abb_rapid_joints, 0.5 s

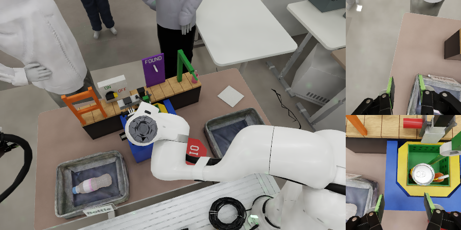R joints 48 3 5 -109 -26 130 59, 449 74 237, 48 7 -88, 18 -98 2, 71. L joints -12 -43 16 -139 21 128 -18, 456 501 335, 51 15 -85, 28 -96 0, 42. Camera 53 45 988, 48 -15 -86, -29 -96 0
T_ROB_R: MoveAbsJ [48.3,2.6,4.8,-108.8,-26.0,129.9,58.5], vmax, fine, tool0;
T_ROB_R: g_MoveTo 71.3;
T_ROB_L: MoveAbsJ [-11.6,-42.7,16.0,-138.9,21.4,128.2,-18.4], vmax, fine, tool0;
T_ROB_L: g_MoveTo 41.5;

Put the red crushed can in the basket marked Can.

T_ROB_R: MoveAbsJ [45.6,-2.8,2.6,-116.7,-27.0,137.0,55.7], vmax, fine, tool0;
T_ROB_R: g_MoveTo 70.9;
T_ROB_L: g_MoveTo 41.9;
